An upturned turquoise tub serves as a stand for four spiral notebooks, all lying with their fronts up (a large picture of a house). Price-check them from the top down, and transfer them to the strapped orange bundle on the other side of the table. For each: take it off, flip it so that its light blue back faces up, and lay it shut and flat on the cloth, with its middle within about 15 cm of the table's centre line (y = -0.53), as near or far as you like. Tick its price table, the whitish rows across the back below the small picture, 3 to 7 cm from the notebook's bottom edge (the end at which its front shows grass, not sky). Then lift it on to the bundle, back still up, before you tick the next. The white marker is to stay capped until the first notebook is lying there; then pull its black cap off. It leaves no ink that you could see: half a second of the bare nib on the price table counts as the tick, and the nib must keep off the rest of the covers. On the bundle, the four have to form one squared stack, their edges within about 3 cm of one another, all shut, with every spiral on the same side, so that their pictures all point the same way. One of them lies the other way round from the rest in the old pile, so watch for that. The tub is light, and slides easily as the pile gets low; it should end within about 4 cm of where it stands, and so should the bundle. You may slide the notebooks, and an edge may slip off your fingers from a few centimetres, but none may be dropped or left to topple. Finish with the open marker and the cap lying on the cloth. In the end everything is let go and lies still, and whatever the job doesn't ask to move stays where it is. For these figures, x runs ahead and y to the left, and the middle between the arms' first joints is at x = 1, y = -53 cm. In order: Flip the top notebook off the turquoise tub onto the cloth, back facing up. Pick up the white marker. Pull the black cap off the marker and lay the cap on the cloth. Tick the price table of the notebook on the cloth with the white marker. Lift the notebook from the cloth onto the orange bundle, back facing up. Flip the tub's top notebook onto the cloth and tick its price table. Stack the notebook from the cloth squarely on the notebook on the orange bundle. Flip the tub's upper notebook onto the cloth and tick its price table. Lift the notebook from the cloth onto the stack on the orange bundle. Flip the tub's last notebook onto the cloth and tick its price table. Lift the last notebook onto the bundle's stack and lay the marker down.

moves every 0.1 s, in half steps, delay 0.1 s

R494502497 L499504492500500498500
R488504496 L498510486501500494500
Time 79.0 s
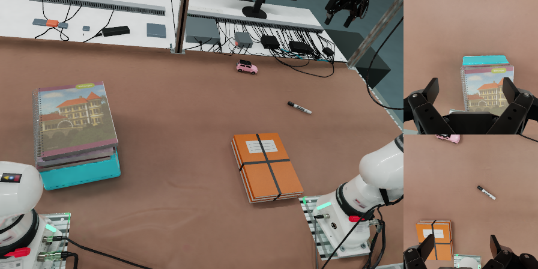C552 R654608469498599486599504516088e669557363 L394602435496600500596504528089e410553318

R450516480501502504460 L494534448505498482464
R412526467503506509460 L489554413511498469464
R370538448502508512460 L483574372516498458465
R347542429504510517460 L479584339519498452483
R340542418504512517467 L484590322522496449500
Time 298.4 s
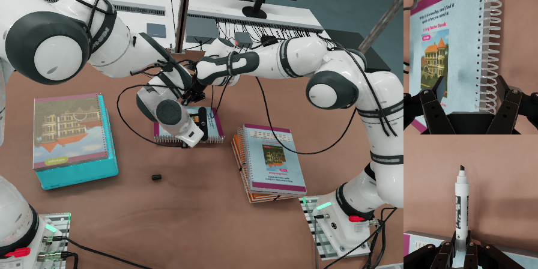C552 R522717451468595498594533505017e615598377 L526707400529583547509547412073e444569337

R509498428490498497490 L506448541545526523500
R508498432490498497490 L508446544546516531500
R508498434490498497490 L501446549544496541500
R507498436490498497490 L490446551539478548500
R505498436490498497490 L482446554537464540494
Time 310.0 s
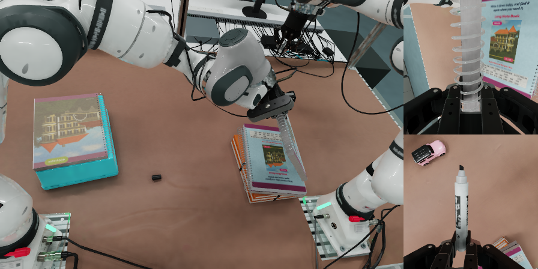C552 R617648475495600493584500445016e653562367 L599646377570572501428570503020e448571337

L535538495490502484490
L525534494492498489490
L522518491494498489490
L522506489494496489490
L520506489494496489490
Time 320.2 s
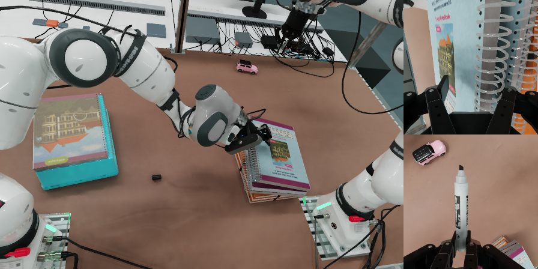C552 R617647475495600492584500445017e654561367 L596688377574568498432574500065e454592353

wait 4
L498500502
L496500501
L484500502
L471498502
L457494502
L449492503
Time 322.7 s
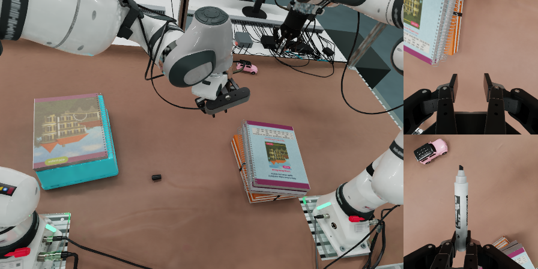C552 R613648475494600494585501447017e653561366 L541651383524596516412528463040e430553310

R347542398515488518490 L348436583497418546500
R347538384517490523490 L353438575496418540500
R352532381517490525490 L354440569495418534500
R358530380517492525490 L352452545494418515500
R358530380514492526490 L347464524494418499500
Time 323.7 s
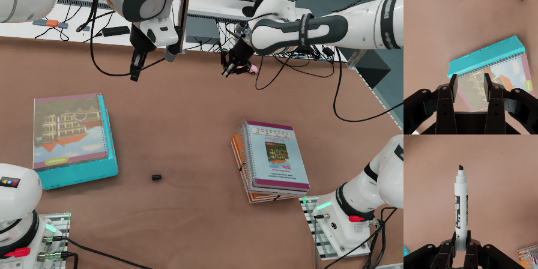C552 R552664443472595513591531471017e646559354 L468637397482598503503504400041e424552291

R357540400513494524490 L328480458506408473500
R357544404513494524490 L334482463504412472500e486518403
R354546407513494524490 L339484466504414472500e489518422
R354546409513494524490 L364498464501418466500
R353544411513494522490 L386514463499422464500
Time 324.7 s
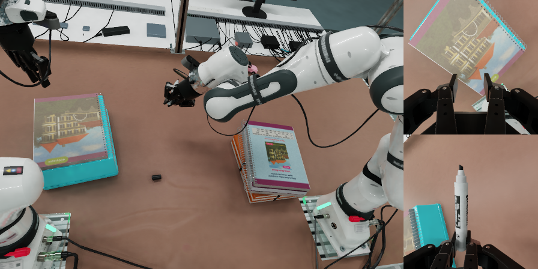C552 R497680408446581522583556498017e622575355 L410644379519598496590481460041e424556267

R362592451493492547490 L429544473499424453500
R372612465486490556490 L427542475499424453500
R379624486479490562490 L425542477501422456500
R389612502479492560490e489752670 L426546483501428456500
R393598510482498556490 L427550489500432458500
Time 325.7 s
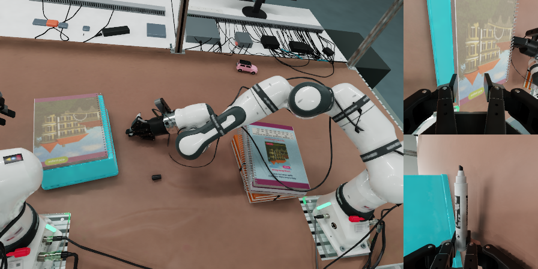C552 R465716399415553506553585496017e611629383 L392670365563574523570433525041e417553277

R468472473501500506490 L496610538508502473500
R481480479 L496582540506502485500
R489486480 L495556544505504493500
R491490478 L488530543506502499500
R491492476 L482514540506502501500
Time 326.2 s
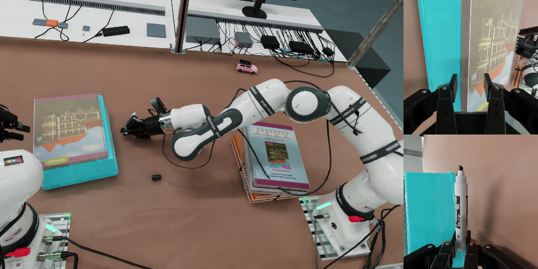C552 R462713399414551507551586497017e609631381 L396685366573565523560424524041e405550295

R491492476 L478508537508500503500
R494492483 L477506535508500503500
R497492491 L477506535508500503500
R500494500 L477506533508500503500
R502496502 L477506533508500501500
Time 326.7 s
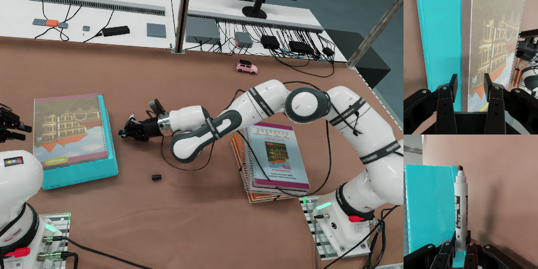C552 R460713395414551506551586497017e609631380 L396685367572565524561424523041e404550297

R504498503 L482508528
L485510516
L491510507
L496506501
hold
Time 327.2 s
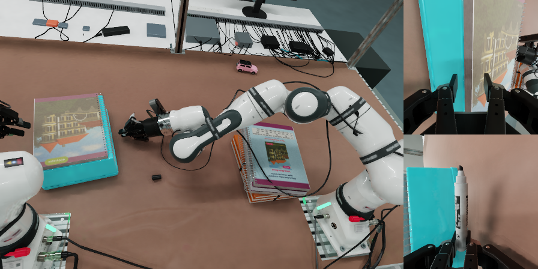C552 R460712396414550506550586496017e609631380 L393686371572565525561424521041e402551300

L502496498
L504492499
L504492499
L504492499
L504492499
L504492499
L504492499
L504492499
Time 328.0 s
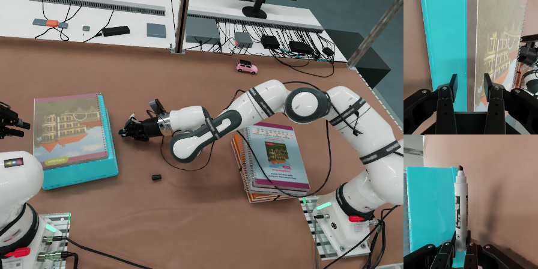C552 R460712396414550506550586497017e609631380 L393687371572565525561424522041e401551301

L504492499
L502494498
L502496498
L503498496
L503500496
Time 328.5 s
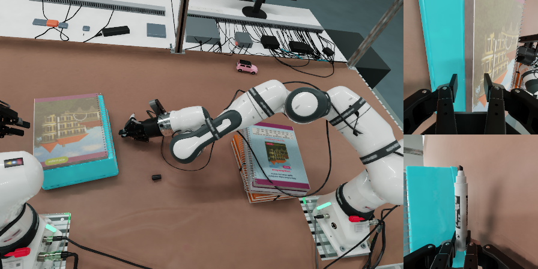C552 R460713396414550506550586497017e609631380 L393686371572564526561423521041e402551301

L503502496
L503502496
hold
hold
hold
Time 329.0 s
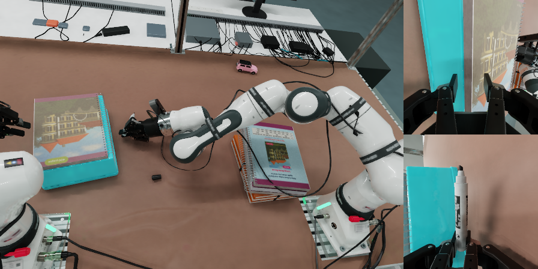C552 R461712396414550506550586497017e609631380 L394686371572564525561423521041e402551300

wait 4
R498500500 L500502500
R496500499 L500504502
R486500496 L507508505498502502500
R479500493 L513510508
R471502492 L523510511
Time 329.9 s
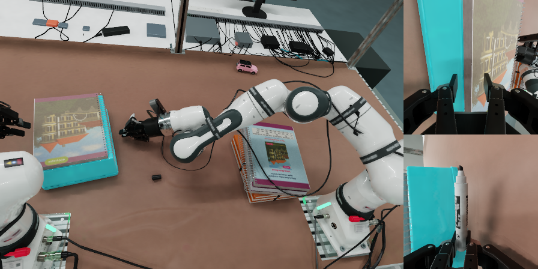C552 R461712396414550506550586497017e609630380 L394686371572564525561423521041e402551300

R463504490 L530510515
R461504492 L534510515
R460506496 L536508515
R465510501 L532506515
R469514505 L530504513
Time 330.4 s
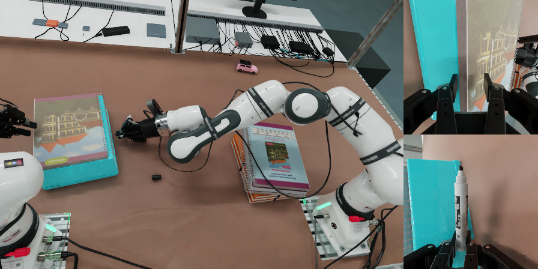C552 R457711392414551504551586496017e607630378 L399687372573564525561423520041e403551301

R474516510 L528502512
R476516511 L528502512
R478516511 L528502512
R478516509 L528502512
R480516509 L534502515
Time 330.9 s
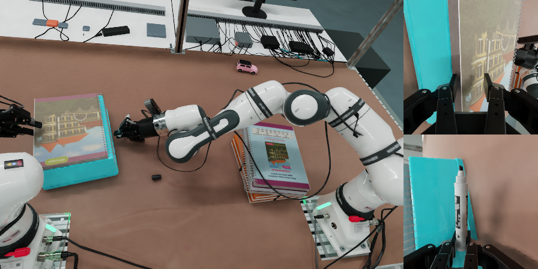C552 R456710393414551504551586496017e606631377 L401687373572565525561424521041e404551300

R480516509 L540502516
R480516509 L544502517
R480516509 L544502515
R480508513 L545502513
R478498513 L549502513
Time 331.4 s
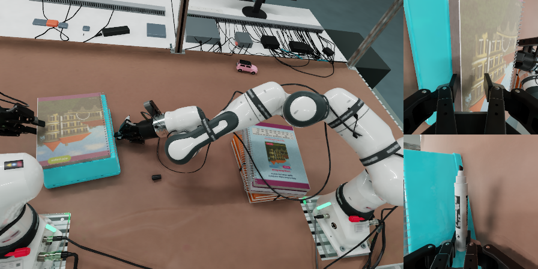C552 R457713392415552504552585497017e606631376 L403687375571565526562424521041e405550299

R478490513501502506490 L555500512
R476484513501502506490 L559500513
R476484513501502506490 L563500513497504495500
R476482511501502506490 L563500511497504495500
R476482511501502506490 L563500511497504495500
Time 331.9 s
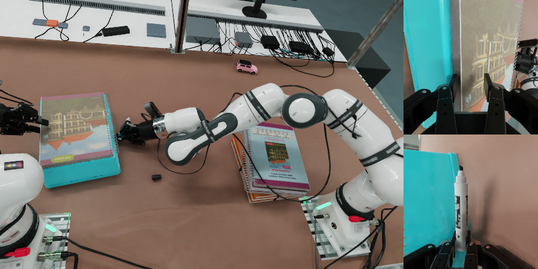C552 R457715392415553505552585497017e606633376 L405687376571566527562425521041e405550298

R476480511501502506490 L563500509497504495500
R476480511501502506490 L565500510497506495500
R476480511501502506490 L565500510495506495500
R476480511501502506490 L565500510495506495500
R476480513501502506490 L564500507494506497500
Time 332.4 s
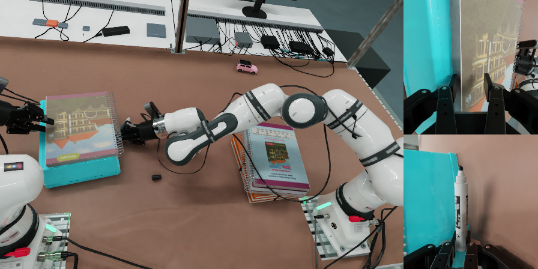C552 R457715392415553505552585497017e606633376 L409687378571566527562424521041e406550298

R476480513501502506490 L564500507497506495500
R476480513501502506490 L566500508497504495500
R476480511501502506490 L562500505497504495500
R478480511501502506490 L558500505497506495500
R478478511501502506490 L558500503497506495500
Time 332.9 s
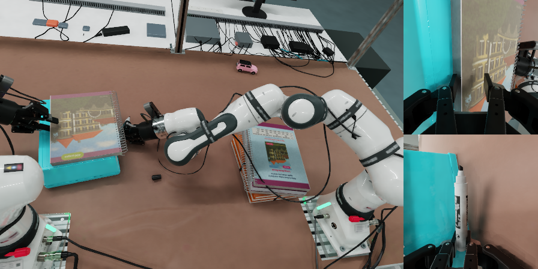C552 R457715392415552505552585496017e606633376 L411687379570566528562425522041e407550298

R478478509 L558500503495506495500
R478478509 L559500501495508493500
R478478509 L559500501495508493500
R478478509 L559500501495508493500
R478478509 L559500501495508493500
R478478509 L559500501495508493500
R478478509 L559500501495508493500
R484478512 L553500500495508493500
R490478513 L549498499495508493500
R517476523 L526496492495508493500
R544474531 L500492484495508493500
R577472542 L483472477495508493500
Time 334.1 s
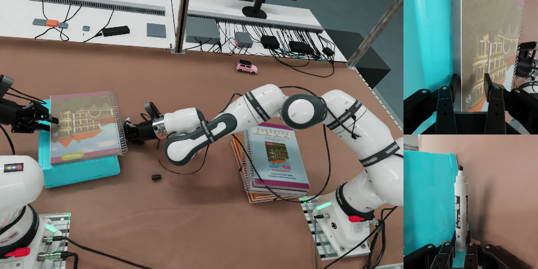C552 R457715393415552505552586496017e607633378 L411687379570566528562425522041e407550296

R606472548 L465450475495508495500
R626460551501500496490 L468412487498514502500
R634442548502498488490 L480378501499520506500
R634398540499500467490 L505374519501542518540
R634362534497504451490 L524384530504562529540
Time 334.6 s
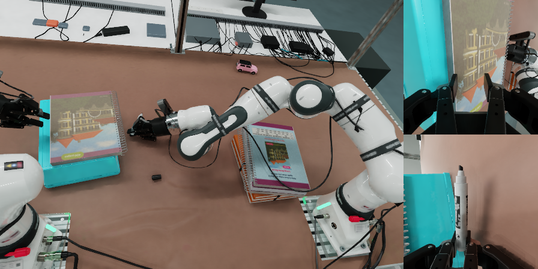C552 R470712400415553506552585494017e614621382 L408673377572566522564425516042e410550289

R640338535496508433490 L537404540502578539540
R649318544497514425490 L544420547501588545531
R666326569498522433490 L543430553501594547517
R677346589498530445490 L540434557499596546500
R693396604496530461490 L538436558499596546500
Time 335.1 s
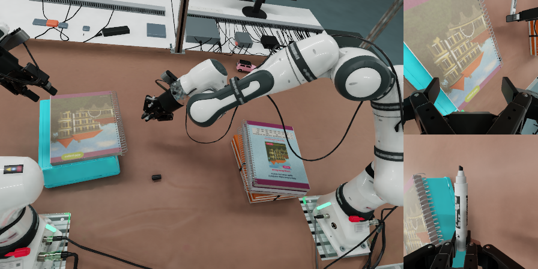C552 R487683403443582503581557492017e621583369 L416655384555583494579446473087e414551284

R703444615493530469490 L535442562497596544500
R705468619492528474490 L545462561495598534500
R705468617491528478490 L556478561491600523500
R702456613491526480490 L568500559484604512500
R700444607491524480490 L574514558479606505500
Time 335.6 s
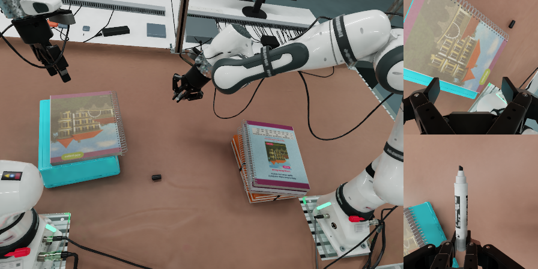C552 R516676420458591504588542479017e635568363 L427644390526593474561464430087e415550293

R701438603493522481490 L580522558477610503500
R700436599493522481490 L584522559475612502500
R700438597492522483490 L588520560475612502500
R698442594492522483490 L590518558475612502500
R696444594492522483490 L592516560478612501500
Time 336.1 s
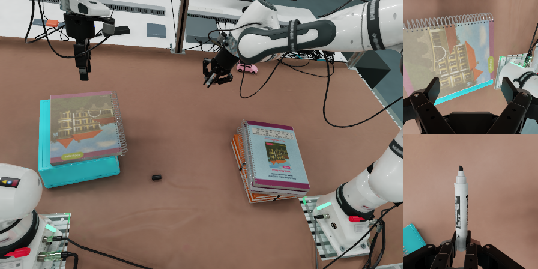C552 R545667437470595501590529469017e647561362 L443645395500590457507457410087e418552312

R696444594492522483490 L592516560478610501500
R694442596492522483490 L587524555477608503500
R691440599495522481490 L584532549477604505500
R691438603495522479490 L563566528476604509500
R691440605495522479490 L542596506476602511500
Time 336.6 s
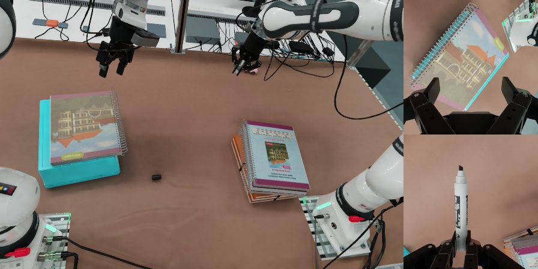C552 R575659452479598497589518459017e654559361 L458648401469586460453450428087e424557327

R691442605495522477490 L520622485478602515500
R692442608495520477490 L508640473479602517500
R686446607495520477490 L500640472481584519500
R678452605495520479490 L496632473481568521500
R642468590497516481490 L494620487483544522500
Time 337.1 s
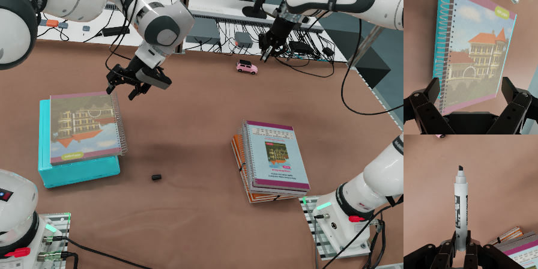C552 R600650465488599493587507451017e658559364 L460666396444579475430438463087e430560331

R611480571498514486490 L494612501483528522500
R577490550502510488490 L497602510485518520500
R559494535501508490490 L500592514487512518500
R553492526503508490490 L508570515490508515500
R553490524503508490490 L515548518494506511500
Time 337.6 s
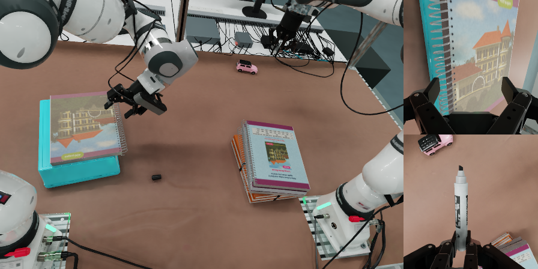C552 R610648473492599490586502448017e659561369 L456682392432569477434428478087e434565337

R553488524503508490490 L517530519497506508500
R553488522503508490490 L517518519497506508500
R546490519503508492490 L516516516497506508500
R532494513503508496490 L514516514497506508500
R517498507500506498490 L514520514497506506500
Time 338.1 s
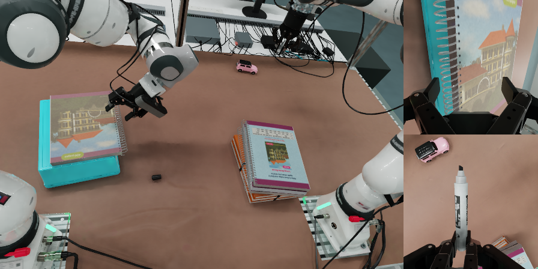C552 R616647476495600492585500447017e660562370 L456683393431568477435427478087e435568340

R504500501 L513522510497504506500
L509522507
R494500497 L504518503
R494500497 L502512500
R494500497
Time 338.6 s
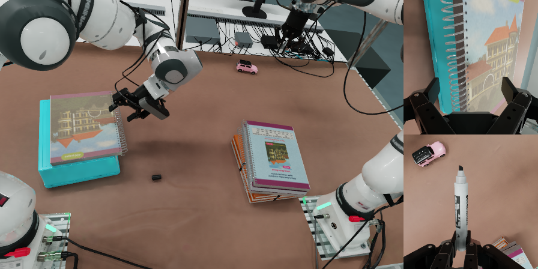C552 R617647476495600492584500445017e660562370 L458686395428566478437425481087e437570343

R496500497 L498496500
R496500497 L498492500
L498492498
L496492497
L497494495
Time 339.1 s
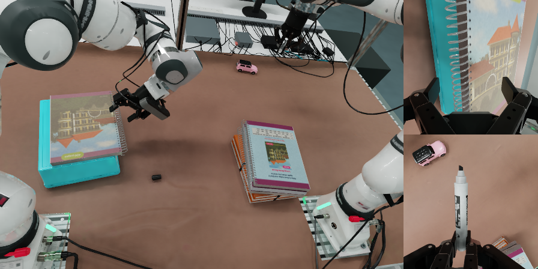C552 R617647476495600492584500446017e660562370 L459687395428566477437425480087e438571344

L497494495
L497494495
L497494495
L497496495
L497498493
L497502493
L497502493
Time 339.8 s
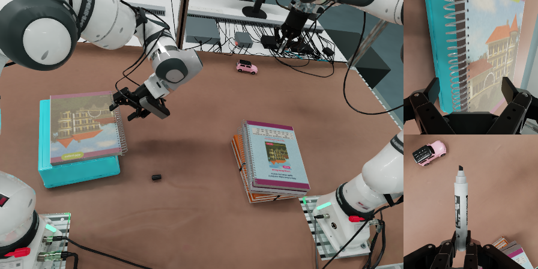C552 R617647476495600492584500446017e660562370 L458685395428566478437425480087e438571343

L499502496
L500502498
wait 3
L498504500
L496504499
L484512496
L477518493
